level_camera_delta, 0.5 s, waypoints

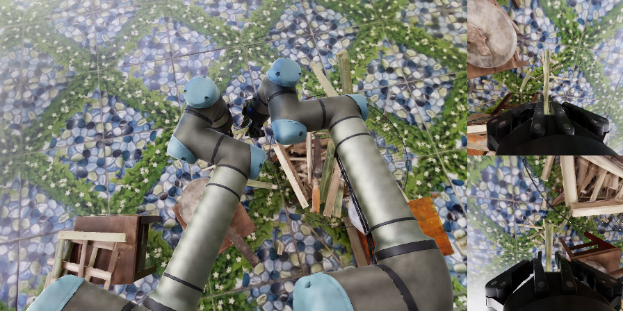R 47 806 318, -25 97 -8, 29 -1 -96, 34. L -13 800 300, 19 98 6, -29 0 96, 12. Camera 1180, 0 96 27, 100 0 0

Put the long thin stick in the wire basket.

R498500500500500500467 L499501499500500500488
